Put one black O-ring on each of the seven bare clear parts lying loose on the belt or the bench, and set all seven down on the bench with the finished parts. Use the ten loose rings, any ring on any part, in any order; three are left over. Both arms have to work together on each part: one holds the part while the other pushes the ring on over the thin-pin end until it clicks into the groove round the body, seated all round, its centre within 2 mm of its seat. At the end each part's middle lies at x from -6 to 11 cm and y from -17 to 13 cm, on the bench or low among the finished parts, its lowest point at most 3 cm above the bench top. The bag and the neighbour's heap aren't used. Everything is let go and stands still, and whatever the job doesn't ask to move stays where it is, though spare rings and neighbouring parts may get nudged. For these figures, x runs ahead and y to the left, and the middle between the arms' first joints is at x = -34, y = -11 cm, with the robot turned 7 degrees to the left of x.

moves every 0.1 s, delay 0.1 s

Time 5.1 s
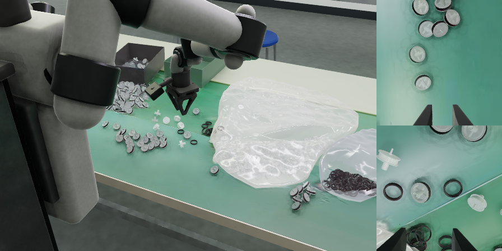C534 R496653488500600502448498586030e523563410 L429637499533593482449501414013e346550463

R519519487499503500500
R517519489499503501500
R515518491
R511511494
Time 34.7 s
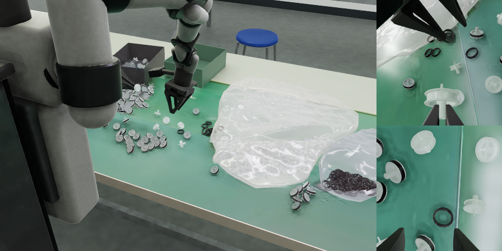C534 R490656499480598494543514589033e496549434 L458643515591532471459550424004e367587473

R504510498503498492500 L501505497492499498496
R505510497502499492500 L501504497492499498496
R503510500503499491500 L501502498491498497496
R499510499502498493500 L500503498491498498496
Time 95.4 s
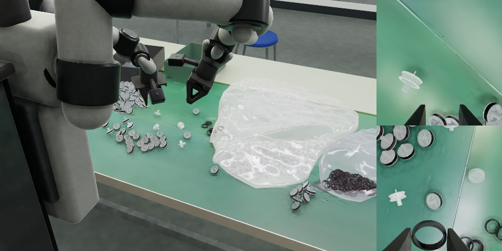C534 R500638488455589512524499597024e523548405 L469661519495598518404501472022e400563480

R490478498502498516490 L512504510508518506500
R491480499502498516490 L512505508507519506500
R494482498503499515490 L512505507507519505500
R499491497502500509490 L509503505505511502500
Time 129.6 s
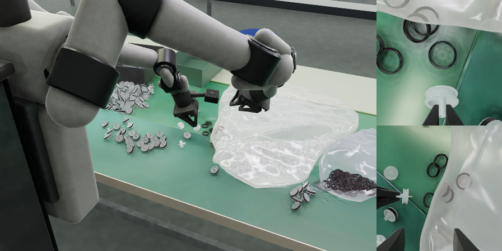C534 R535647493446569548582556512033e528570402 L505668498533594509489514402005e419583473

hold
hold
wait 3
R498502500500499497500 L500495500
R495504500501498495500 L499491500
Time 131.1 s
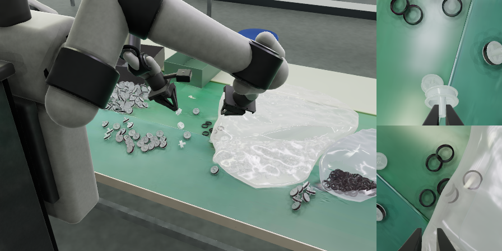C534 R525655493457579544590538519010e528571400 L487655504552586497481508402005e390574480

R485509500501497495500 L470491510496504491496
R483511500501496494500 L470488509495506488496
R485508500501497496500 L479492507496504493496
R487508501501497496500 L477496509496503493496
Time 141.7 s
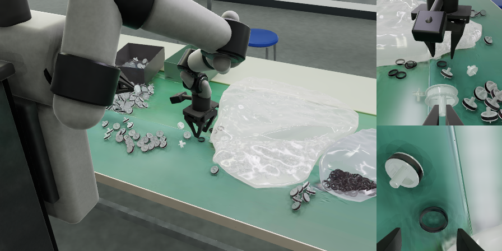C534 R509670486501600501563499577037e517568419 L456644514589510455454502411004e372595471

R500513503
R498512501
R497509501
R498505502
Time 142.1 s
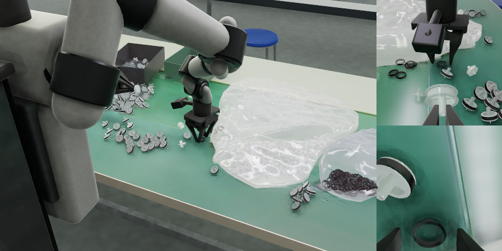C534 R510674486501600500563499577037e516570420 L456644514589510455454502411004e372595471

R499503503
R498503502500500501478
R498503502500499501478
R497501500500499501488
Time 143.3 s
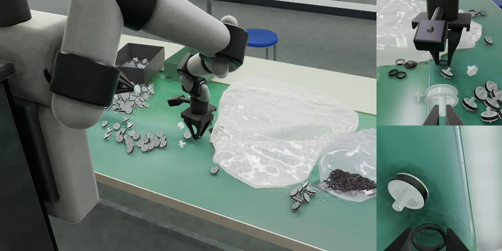C534 R507671487496600503561501579023e517569418 L456644514589510455454502411004e372595471

R485462504510499516500
R473461506511498517490
R470464506511498516490
R469469508511498516490
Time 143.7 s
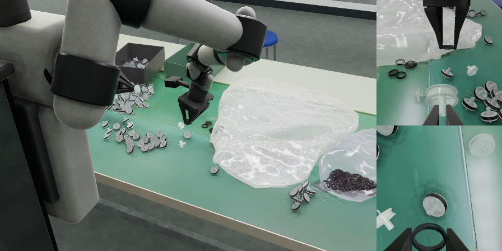C534 R496656489471594517558503582023e523563409 L456644514589510455454502411004e372595471

R470472509511498516504
R471478508510498517500
R472482507510498517490
R475484508510498517490
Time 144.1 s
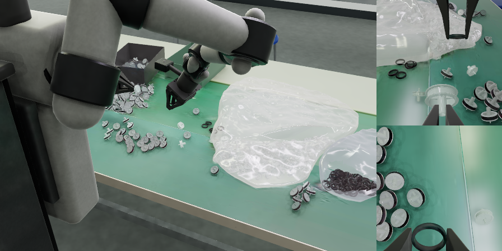C534 R484646493452583527553503585023e526563404 L456644514589510455454502411004e372595471

R476486508510498517490
R478489508510498517504e503523492
R479491508510498518500e501526493
R481494507509497518490
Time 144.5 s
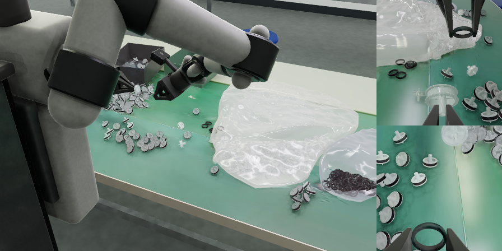C534 R474640498433564537550501587023e526570401 L456644514589510455454502411004e372595471

R483497508509497517490
R484497510510497518490
R482496511510496518504
R489500506505498511500
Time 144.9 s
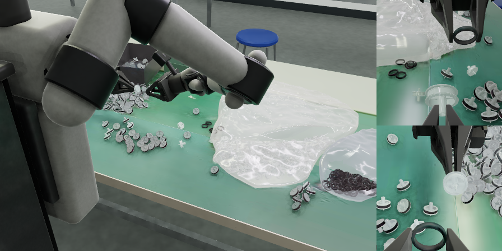C534 R468638502419541541545499589023e525580401 L456644514589510455454502411004e372595471

R491501506502499506490
R493498508502499504490
R494497510502500504490
R495499506
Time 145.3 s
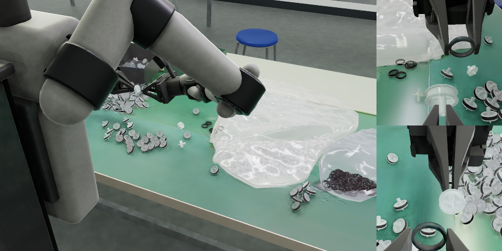C534 R465639505415532542544500590023e522586404 L456644514589510455454502411004e372595471

R496500505501499501504
R498499506501499500490
R498498506501500500493
R498499503500500500493
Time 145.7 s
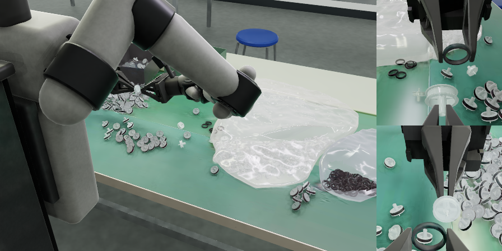C534 R464639506415531542544500590023e521588405 L456644514589510455454502411004e372595471

R498499504500500500493
R499500505
R500500504
R500499502
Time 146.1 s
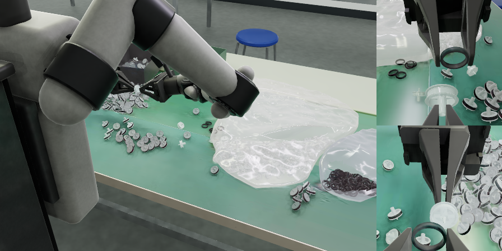C534 R463639508414530542544499590023e520588406 L456644514589510455454502411004e372595471

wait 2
R500500502
R500501503
R499502504
R499503503
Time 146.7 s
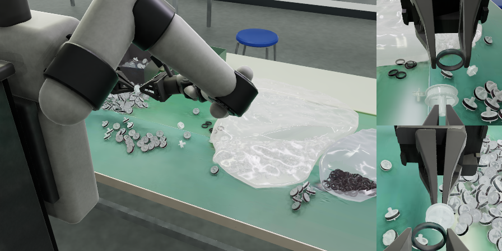C534 R463640509415531542544499590023e520589407 L456644514589510455454502411004e372595471

R499503503
R499503504
R498502504
R497502504
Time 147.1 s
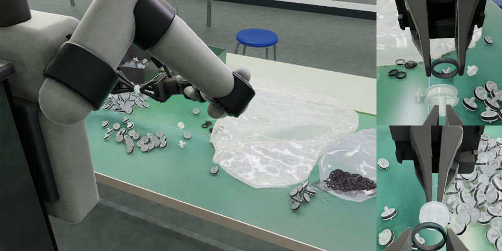C534 R463641510415531542544499590023e519590409 L456644514589510455454502411004e372595471

R496501503
R495501503
R495501502
R496502502
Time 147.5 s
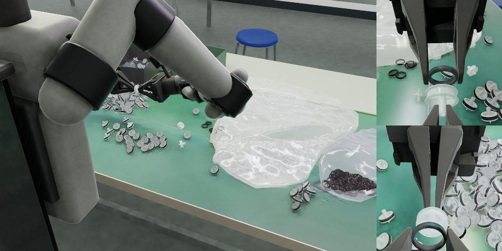C534 R461641511414531542543499590023e518591410 L456644514589510455454502411004e372595471

R495502502
R495501502
R497500501
R498500500
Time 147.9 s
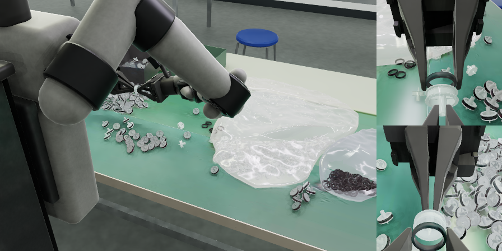C534 R460642512415531542544499590023e517591410 L456644514589510455454502411004e372595471

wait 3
R495500501
R493501502
R489501502
R486501501
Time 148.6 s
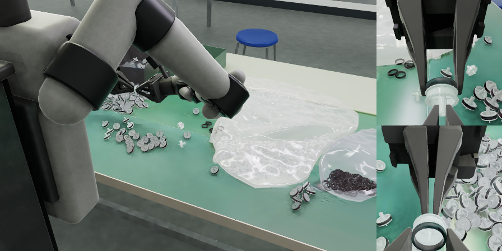C534 R459643512415531542544499590023e516592411 L456644514589510455454502411004e372595471

R485501500
R484500499
R486499498
R489498498
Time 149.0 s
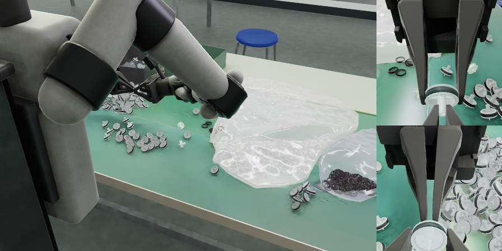C534 R457644513416532544546499589023e516592411 L456644514589511455455501411004e372595471

R492498498 L502498499
R494497499 L502498499
R496498499 L502499498
R498498499 L502499498
R501498500 L502498499
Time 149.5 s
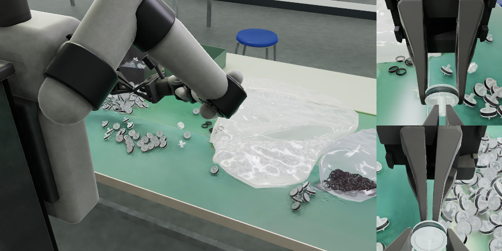C534 R457644513416532543545499589023e516593412 L455644515589511455455501411004e371595471

R502498500 L502498499
R500498500
hold
hold
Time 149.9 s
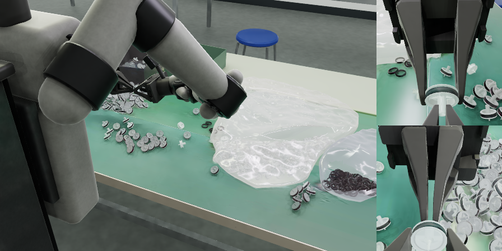C534 R457643513415531542544499590023e516593412 L456644514589511455454501411004e371595471

hold
R500499500500500501522
R500499500500500500522
R500500500500500500515
L496504501
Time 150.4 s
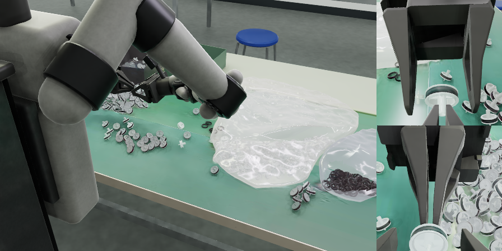C534 R457643513415531542544499590043e516592412 L457643514588510454454502411004e372595471

L496504501
L498502501
L499501501
R502499499 L497502501
R504498498 L496502501
R510497496500498495500 L495503503500500504496
R515496493500497490500 L493504503501500506496
R521496489499495484495 L494509501502500510496
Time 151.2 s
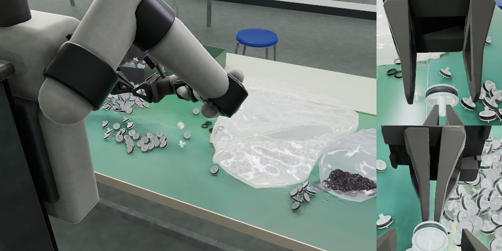C534 R458642512415534541542498591043e517590411 L456644514588512454454500411004e371595472

R523500484498494480495 L496512500503499512496
R526504479498494479500 L501512496503500513496
R528506475498494479500 L501512495503500513496
R527509473498495479500 L502512495503500512496
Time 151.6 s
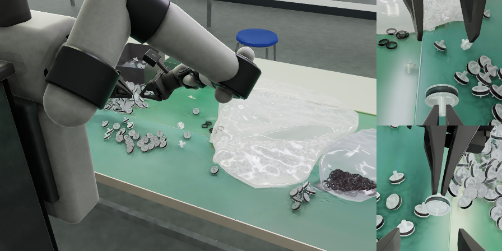C534 R466643504424558531531490595039e522578409 L455651512585529455455494411004e369590473

R526510474499495479500 L503511496503500512496
R523510477499494479500 L503511496503500513496
R522510479499495479500 L504509496504500513496
R520508481499495480500 L503508497504500512496
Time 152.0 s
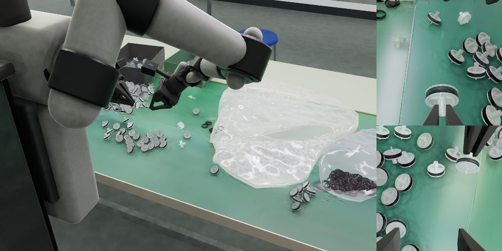C534 R474648493441578522519486597039e525569406 L456656509578545457457489411004e368585474

R519508482499495480500 L503508497504500512496
R518509484500494479500 L502509498504500512496
R516508485500494479500 L503508498504500512496
R514507488500494480500 L504507499503500512496
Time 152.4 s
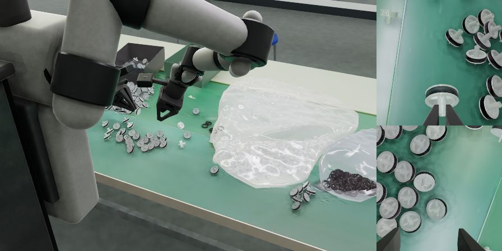C534 R480653485464592515506486599039e524562405 L456661508569559459459485410004e369580475

R513506490500494480500 L505506498503500512496
R508506491499493480500 L506505498504500512496
R506507490499493481500 L506505497504501512496
R506506492499493481500e492497512 L505505499504501512496
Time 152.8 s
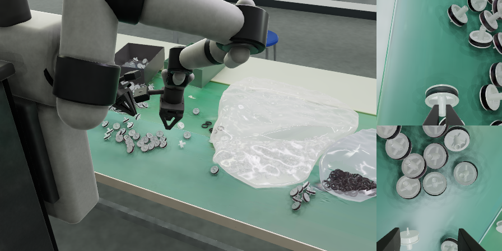C534 R485657480490599512494488599039e522558409 L456665506558572461463481409004e372577477

R507506493499493480500 L505505500504500511496
R505506494499493481500 L505505500503500511496
R504506495499493481500 L504505499503501512496
R505506499499493480500 L504505500504501512496
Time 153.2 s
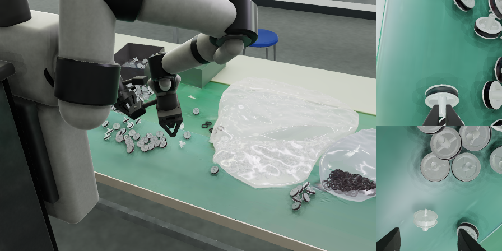C534 R487661476513599509483493598039e519557414 L457667505547580463466478409004e376575478

R505506500499493481500 L503504502504501511496
R502502502500496488500 L502502504503500507496
R502502503500497490500 L501501504502500507496
R506503503500497489500 L499503503502500508496
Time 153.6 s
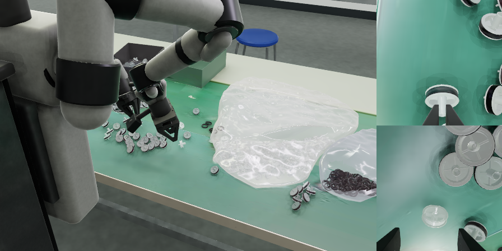C534 R489663476534594509475500597039e512557422 L457669505535587466469476408004e381574479

R504504501500496490500 L501502502502501507496
R501503502500497494500 L502500501502501504496
R502502503501499497500 L500500501501500503496
R504502502 L499501502
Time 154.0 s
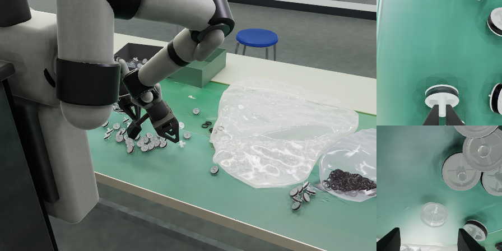C534 R490665476542590509471504596039e509558425 L458670505529590467471476407004e384573480

R504503501
R503504500
R501503500
hold
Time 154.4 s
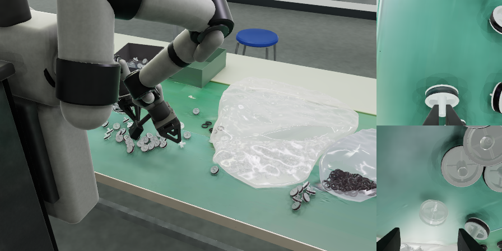C534 R491666476543590509472504596039e509559426 L458670506529590468471476407004e384573480

hold
hold
hold
hold
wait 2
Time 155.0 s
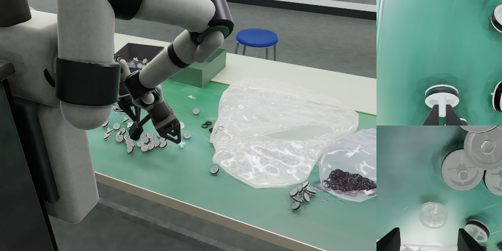C534 R491666476543590509472503596039e509559426 L458670506528590468471476407004e384573480

R499498500 L500500500500500501514
R498497500 L500500500500500501511
R498496500 L501496500501500500509
R496496501 L499494500
R499498501 L499491501
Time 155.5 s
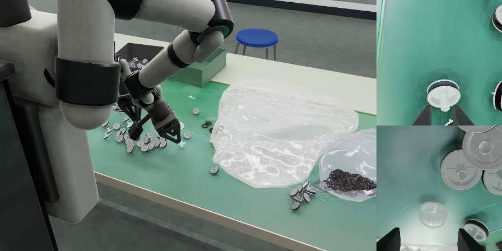C534 R490666476543590510472503596039e509559426 L458669506527591469471477407014e384573480

R501501501 L498491501
R502503500 L497492500
R502502500 L498495498
R500502500 L499496498
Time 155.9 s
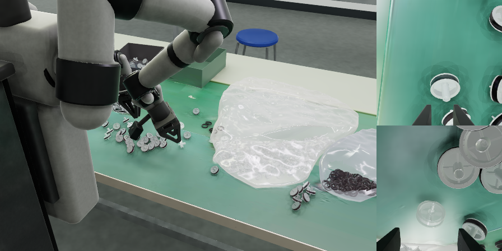C534 R491666476543590510472503596039e509559426 L457666507528591470471478407014e384571480

R500502500 L499496497
R500502500 L499495497
R500502501 L499495497
L498496498
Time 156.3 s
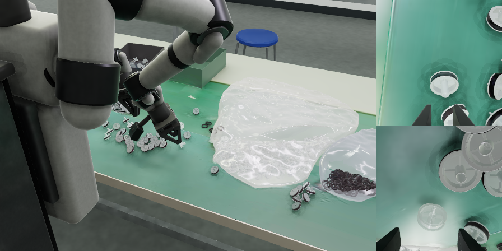C534 R491667476544589510472503596039e509560426 L457664508528591470471478407014e383570480

R500501500 L499496497
L499498497
L500499496
L499500496
